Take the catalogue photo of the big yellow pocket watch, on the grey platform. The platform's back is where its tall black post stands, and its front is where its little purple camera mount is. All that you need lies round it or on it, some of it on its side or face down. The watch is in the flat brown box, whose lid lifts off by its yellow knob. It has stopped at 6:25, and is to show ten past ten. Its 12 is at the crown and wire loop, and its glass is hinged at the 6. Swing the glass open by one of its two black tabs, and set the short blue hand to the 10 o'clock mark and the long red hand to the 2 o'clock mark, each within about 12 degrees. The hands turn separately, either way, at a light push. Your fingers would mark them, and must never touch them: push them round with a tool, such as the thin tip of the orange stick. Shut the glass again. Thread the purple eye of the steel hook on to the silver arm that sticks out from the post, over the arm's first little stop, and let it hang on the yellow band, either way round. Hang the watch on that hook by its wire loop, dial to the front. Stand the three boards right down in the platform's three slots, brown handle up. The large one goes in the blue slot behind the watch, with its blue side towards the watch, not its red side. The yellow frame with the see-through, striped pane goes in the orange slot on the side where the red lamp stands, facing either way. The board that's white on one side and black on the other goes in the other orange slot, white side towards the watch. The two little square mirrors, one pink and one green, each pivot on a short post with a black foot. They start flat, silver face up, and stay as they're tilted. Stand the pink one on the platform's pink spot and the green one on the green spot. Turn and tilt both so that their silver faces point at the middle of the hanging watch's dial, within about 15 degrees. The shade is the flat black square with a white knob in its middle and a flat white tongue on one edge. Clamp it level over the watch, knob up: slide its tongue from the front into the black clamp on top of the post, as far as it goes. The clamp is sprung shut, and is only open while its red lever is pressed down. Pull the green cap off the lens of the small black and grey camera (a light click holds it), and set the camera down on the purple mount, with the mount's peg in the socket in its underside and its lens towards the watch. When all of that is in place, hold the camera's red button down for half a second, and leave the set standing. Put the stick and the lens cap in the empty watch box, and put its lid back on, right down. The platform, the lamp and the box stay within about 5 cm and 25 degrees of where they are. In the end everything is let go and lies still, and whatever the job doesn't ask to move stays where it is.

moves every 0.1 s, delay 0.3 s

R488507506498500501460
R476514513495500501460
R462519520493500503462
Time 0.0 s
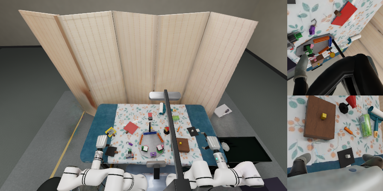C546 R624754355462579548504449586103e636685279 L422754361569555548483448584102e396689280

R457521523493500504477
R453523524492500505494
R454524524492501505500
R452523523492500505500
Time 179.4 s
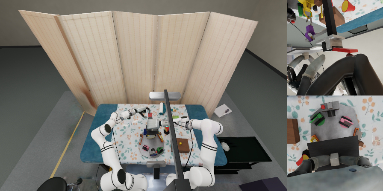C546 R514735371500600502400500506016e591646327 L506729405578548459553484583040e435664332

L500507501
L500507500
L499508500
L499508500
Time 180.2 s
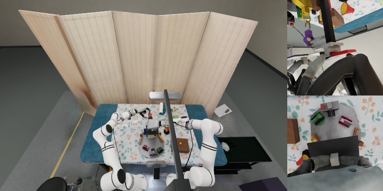C546 R514735371500600502400500506016e591646327 L506733407578547459553483583040e436668333

L499503499
L499503499
L499503499
L500502499
hold
R500501503
R500501506
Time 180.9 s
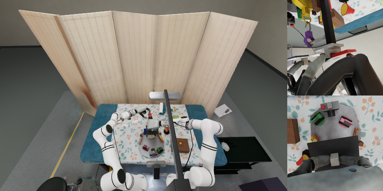C546 R514735371500600502400500506016e591646327 L506733406578547459553483583040e436669333

R500501506
R499500506
R498500506
R499500506
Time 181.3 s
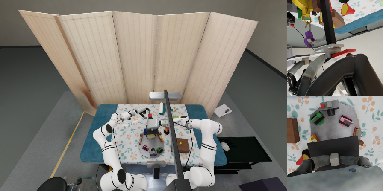C546 R514736372500600502400500507016e590646328 L506733406578547459553483583040e436669333

R499500506
R500500507
R500500506
R499500506
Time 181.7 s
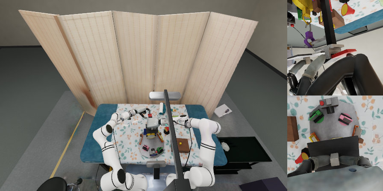C546 R514736375500600502400500507016e589647329 L506733406578547459553483583040e436669333

R499500506
R500500506
R500500506
R499500506
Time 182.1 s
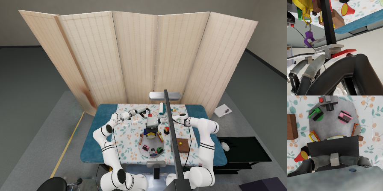C546 R513736377500600502400500507016e587648330 L506733406578547459553483583040e436669333

R499500506
R500500500
R500500500500500500490
hold
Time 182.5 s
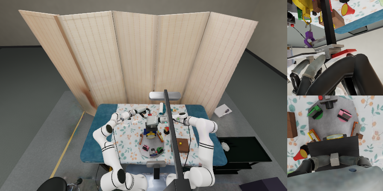C546 R513736379500600502400499506016e586649331 L506733406578547459553483583040e436669333

hold
hold
hold
R501500501500499500490 L501493497
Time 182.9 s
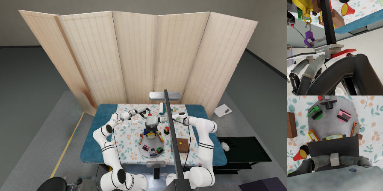C546 R513736379499600501400499506016e586649331 L506733406578547459553483583040e436668333

R502499501499497500490 L502486494500500501500
L502488497
L501488500
L498485504
L498484505
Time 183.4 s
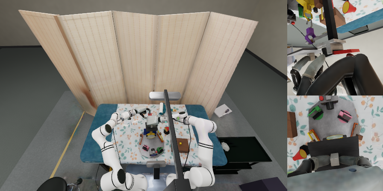C546 R513736379499600500400499504016e586650331 L507731404577548458554484583040e435665332

L499488505
L499489506
L499490507
L498490508
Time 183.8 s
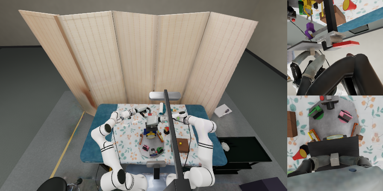C546 R513736379499600500400499504016e585650331 L507728404577548458554485583040e436662332

L499489507
L499491507
L499493505
L499495504
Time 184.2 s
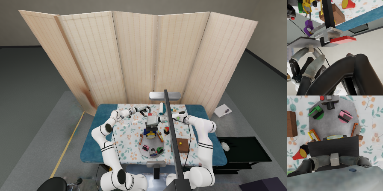C546 R513736379499600500400499503016e585650331 L507725405577548458554485583040e437662332

L500496503
L500496503
L500496503
L500496503
